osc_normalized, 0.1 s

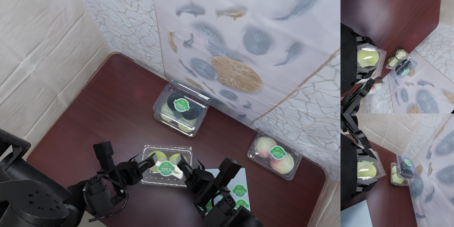R 325 79 134, 44 71 -55, 33 -69 -64, 55. L 262 196 131, 79 -15 -60, 35 -69 63, 56. Camera 178 53 980, 28 18 -94, 53 -85 0

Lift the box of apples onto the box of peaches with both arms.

[0.046, -0.142, 0.039, -0.003, 0.001, -0.069, -0.01, 0.074, -0.127, 0.037, 0.000, -0.001, -0.065, -0.01]
